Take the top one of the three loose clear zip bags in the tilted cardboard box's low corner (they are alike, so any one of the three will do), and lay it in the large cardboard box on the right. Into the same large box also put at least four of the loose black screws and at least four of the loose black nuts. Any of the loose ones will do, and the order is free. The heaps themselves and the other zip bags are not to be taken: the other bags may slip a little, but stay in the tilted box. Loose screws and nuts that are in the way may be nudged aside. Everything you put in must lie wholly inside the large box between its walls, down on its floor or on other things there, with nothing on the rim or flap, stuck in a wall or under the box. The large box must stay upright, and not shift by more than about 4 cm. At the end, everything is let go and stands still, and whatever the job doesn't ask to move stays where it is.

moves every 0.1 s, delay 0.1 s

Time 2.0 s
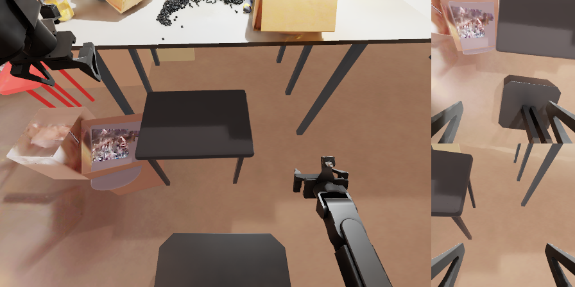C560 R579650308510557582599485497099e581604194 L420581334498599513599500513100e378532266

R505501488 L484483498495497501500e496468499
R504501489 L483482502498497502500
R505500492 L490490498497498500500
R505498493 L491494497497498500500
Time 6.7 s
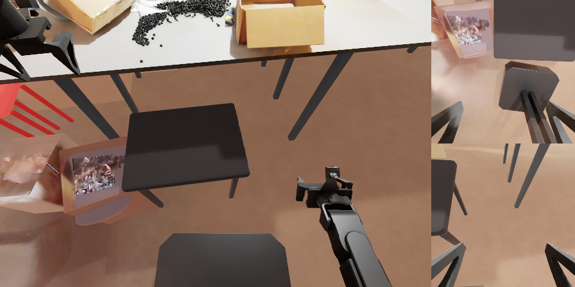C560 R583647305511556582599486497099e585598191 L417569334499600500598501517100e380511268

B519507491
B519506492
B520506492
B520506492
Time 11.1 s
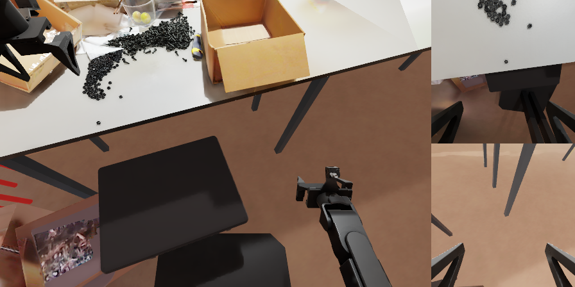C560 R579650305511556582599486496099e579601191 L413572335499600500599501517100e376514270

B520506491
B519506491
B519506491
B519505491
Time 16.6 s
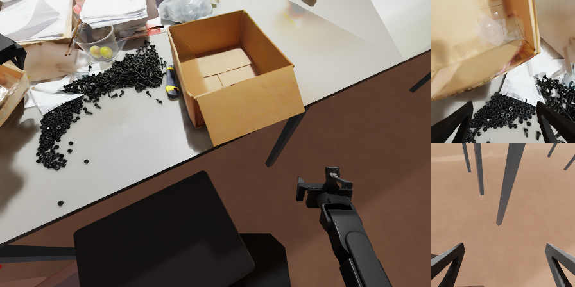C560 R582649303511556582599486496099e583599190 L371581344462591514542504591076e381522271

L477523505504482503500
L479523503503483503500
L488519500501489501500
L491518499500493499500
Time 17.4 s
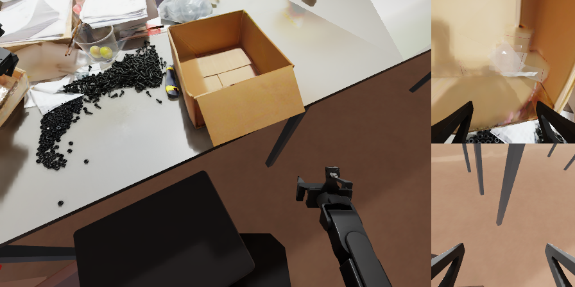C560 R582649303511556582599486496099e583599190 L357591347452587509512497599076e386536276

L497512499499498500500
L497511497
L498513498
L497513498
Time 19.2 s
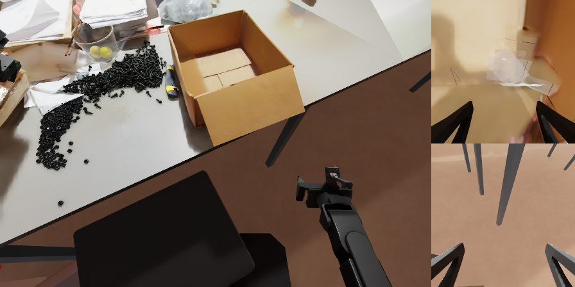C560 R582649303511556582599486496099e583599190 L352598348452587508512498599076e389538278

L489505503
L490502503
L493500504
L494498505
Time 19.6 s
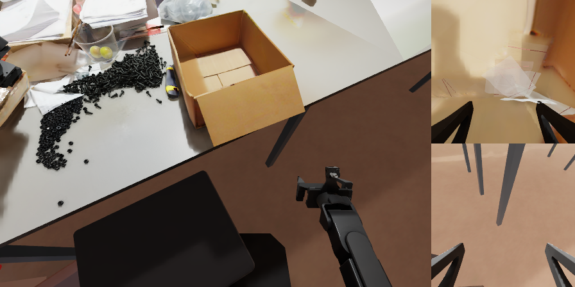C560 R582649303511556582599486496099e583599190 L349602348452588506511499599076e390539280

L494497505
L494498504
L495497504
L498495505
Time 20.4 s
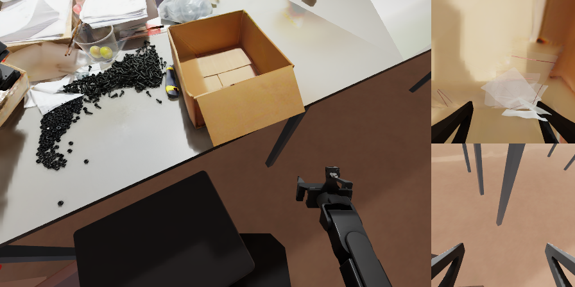C560 R582649303511556582599486496099e583599190 L346604348452588506511499599076e392539282

L501492506
L501493505
L500496503
L500498501
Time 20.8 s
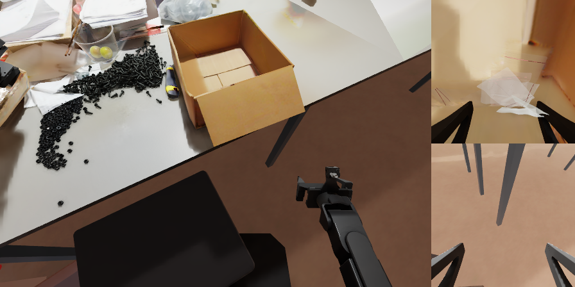C560 R582649303511556582599486496099e583599190 L346603350452588507511498599076e392539283

hold
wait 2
L497500501
L494501502
L495501499
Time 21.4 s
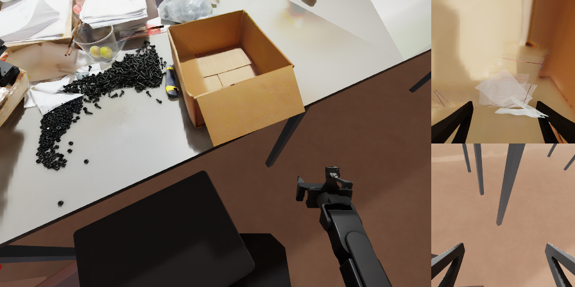C560 R582649303511556582599486496099e583599190 L345603350452588508511497599076e392538283

L496502498
L496503499
L497503498
L498501499
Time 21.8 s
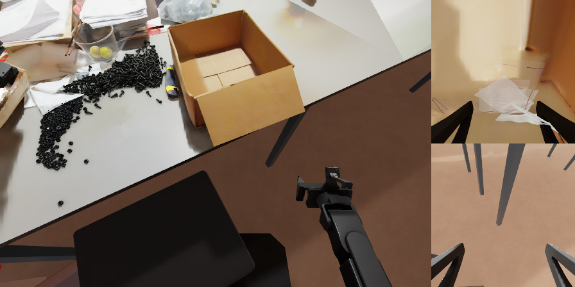C560 R582649303511556582599486496099e583599190 L344604350452588507511498599076e393538284

hold
hold
hold
hold
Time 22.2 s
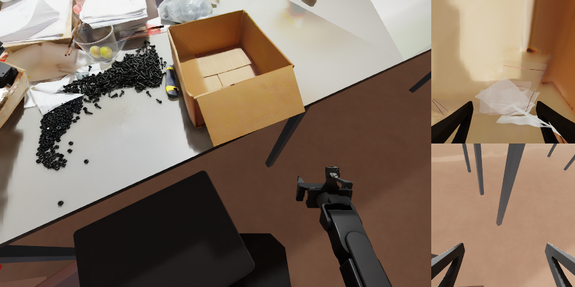C560 R582649303511556582599486496099e583599190 L344604350452588507511498599076e393538284

L500499500500500500495
L500499500500500500495
L500499500500500500495
L500499500500500500495
L500499500500500500495
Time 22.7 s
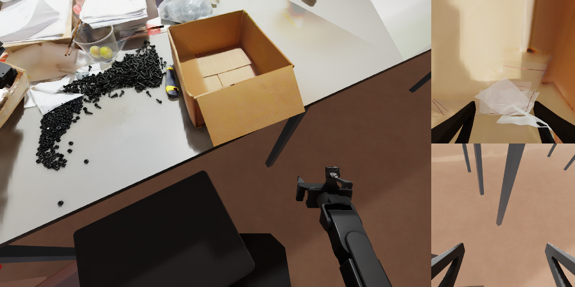C560 R582649303511556582599486496099e583599190 L344604350452588507511498599068e393538284

L500499500500500500495
L500499500500500500495
L500499500500500500495
L500500500500500500495
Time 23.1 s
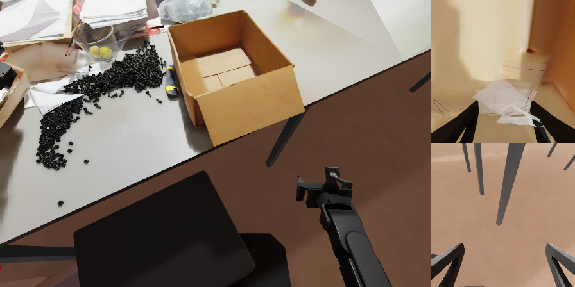C560 R582649303511556582599486496099e583599190 L344604350452588507511498599061e393538284

L500500500500500500495
L500500500500500500495
L500500500500500500508
hold
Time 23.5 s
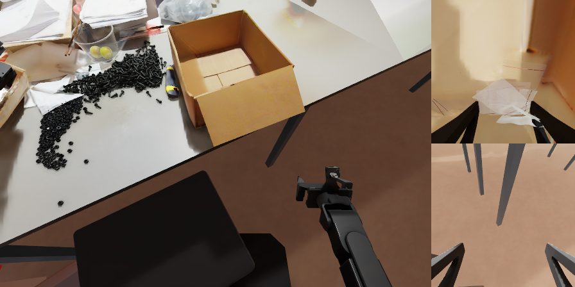C560 R582649303511556582599486496099e583599190 L344604350452588507511498599061e393538284

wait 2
L501498500
L502497500
L502495501
L502495501
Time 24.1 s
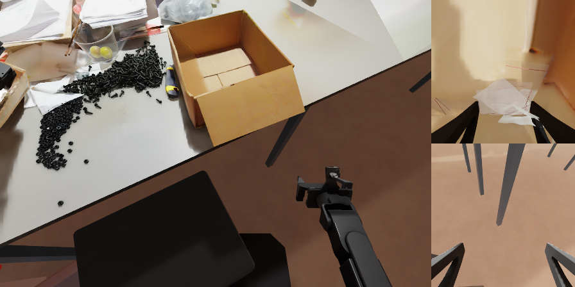C560 R582649303511556582599486496099e583599190 L344604349452588506509498600061e393538284

L501487502
L498480501
L495474502
L490472499
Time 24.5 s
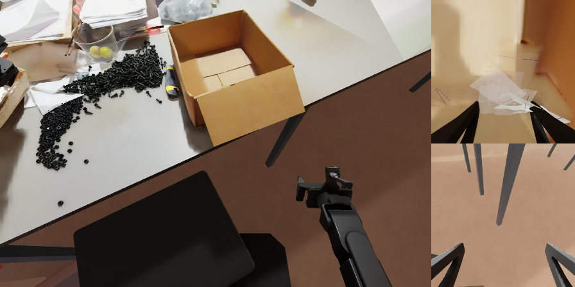C560 R582649303511556582599486496099e583599190 L346600351453588506511499599060e393537285

L491482497
L494491498
L496497497
L495497497
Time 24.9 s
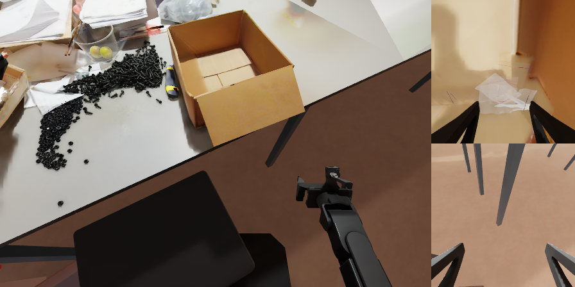C560 R582649303511556582599486496099e583599190 L345595351453588507511498599060e392534284

L495497497
L495497497
L496497497
L497498498
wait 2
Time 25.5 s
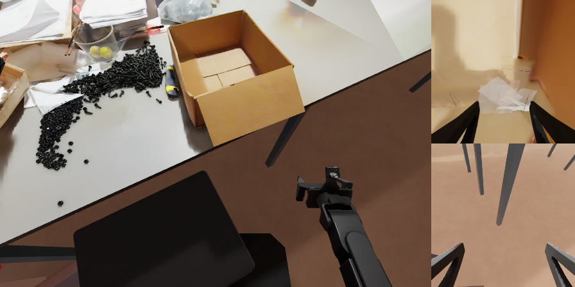C560 R582649303511556582599486496099e583599190 L344594350452588507511498599059e391534283

hold
hold
hold
hold
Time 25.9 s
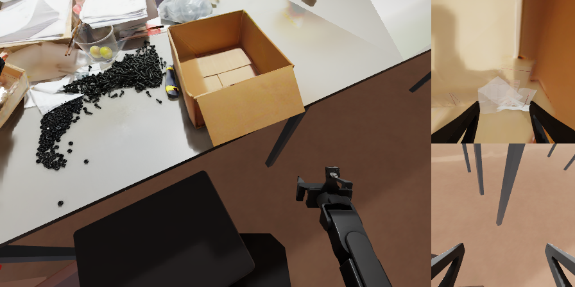C560 R582649303511556582599486496099e583599190 L344594350452588507511498599059e391533283

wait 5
L508488501499504500500
L517477502498508499500
L531468508498515499500
L544464513497519498500
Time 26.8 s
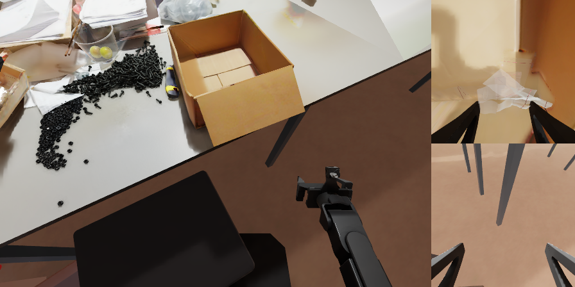C560 R582649303511556582599486496099e583599190 L349589349455589507518502598059e388530280

L547471515498519498500
L542477513498517499500
L536483507497514498500
L533483506498513499500
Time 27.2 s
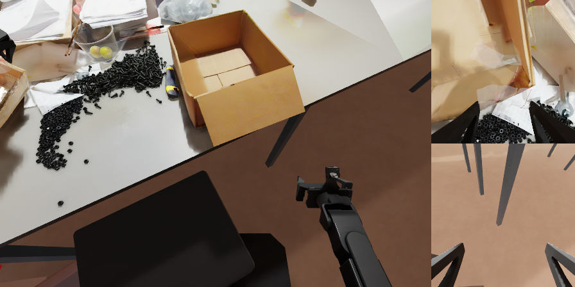C560 R582649303511556582599486496099e583599190 L364581353460591511538505592059e386523279

L534482508498513499500
L535484507498513498500
L536484508498513498500e503490504
L538485507498514498500
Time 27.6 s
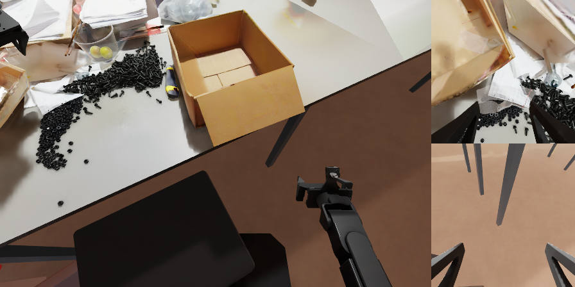C560 R582649303511556582599486496099e583599190 L376575354465593513553508584059e386518279

L539488508498514498500
L541487509497514498500
L541487509497514498500
L543488511498514498500
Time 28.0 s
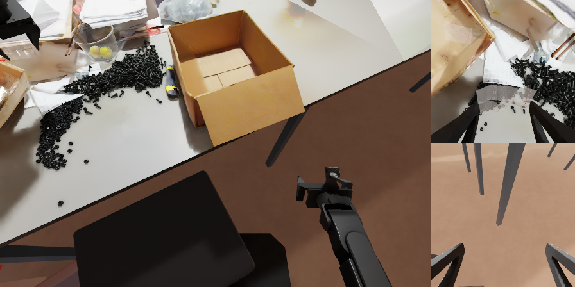C560 R582649303511556582599486496099e583599190 L388571355470595513566510574059e387514280

L545489510498514498500e513481513
L544489509498514498500e514479514
L541485510499515500500
L544489510498514498500
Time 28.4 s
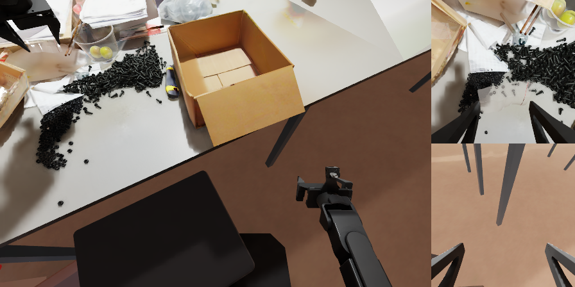C560 R582649303511556582599486496099e583599190 L402568357475596514579511561059e391509284

L546493507496514497495
L546492508497514498495
L545490508498514498495e520480515
L546492508497514497495e521479515
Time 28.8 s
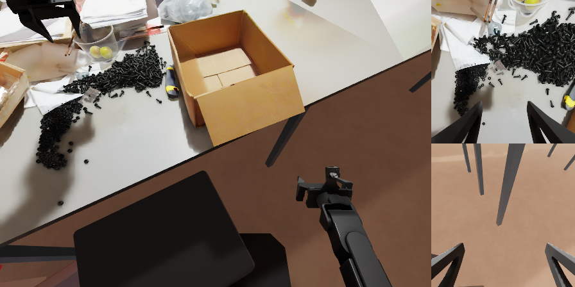C560 R582649303511556582599486496099e583599190 L417566359482598513588510546053e395506288

L541488509499514500495
L544493508498514498500
L544495506497514498500
L544494507497513498500e525485515
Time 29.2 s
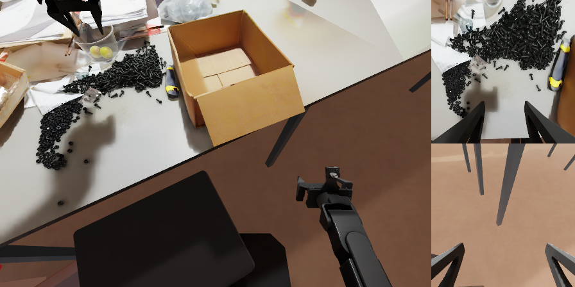C560 R582649303511556582599486496099e583599190 L431564362487598512596510528047e402501293

L543495507497512497500e526483515
L538493510499512500500
L536496509498510498500
L537500507497511498500
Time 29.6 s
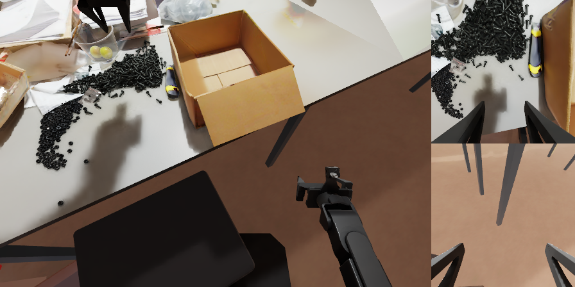C560 R582649303511556582599486496099e583599190 L447564363492599509599507509047e410497298

L540502507497512497500
L541503507497511497500e530493515
L542507506496511497500e533494515
L537506508497512501500
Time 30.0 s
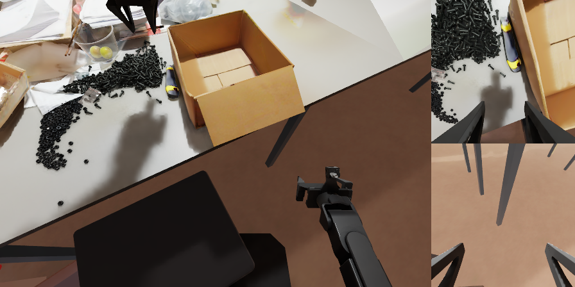C560 R582649303511556582599486496099e583599190 L463567364497600503599503489047e419497303

L538502509498511498500
L539508508498508498500
L538515506498505498500
L541521503497505498500e536508513
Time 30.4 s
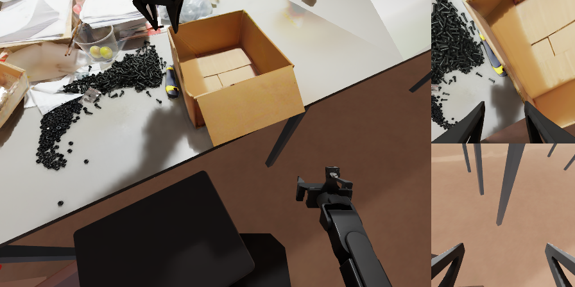C560 R582649303511556582599486496099e583599190 L474567368498600503597502477047e429497307

L539524502497503498500e537509512
L533524505
L531525503
L529532500
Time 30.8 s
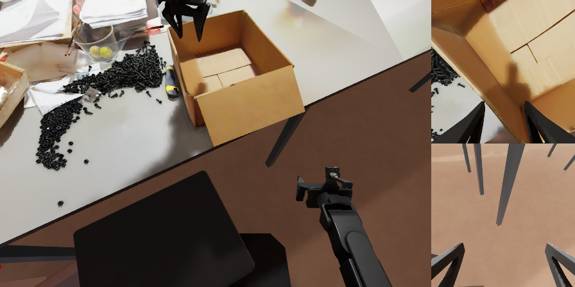C560 R582649303511556582599486496099e583599190 L488575369500600502596500474047e442501312

L528535501
L525533501
L521536500
L517536500
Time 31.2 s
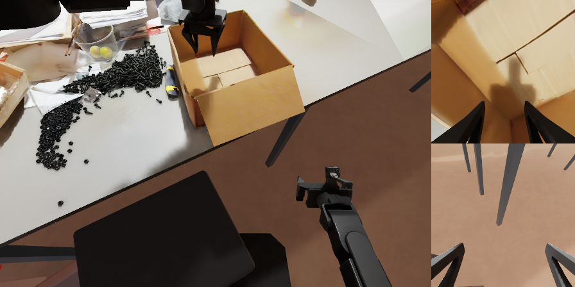C560 R582649303511556582599486496099e583599190 L497586370501600501596499474047e450509314

L514534499
L511525498
L509520499
L508518499
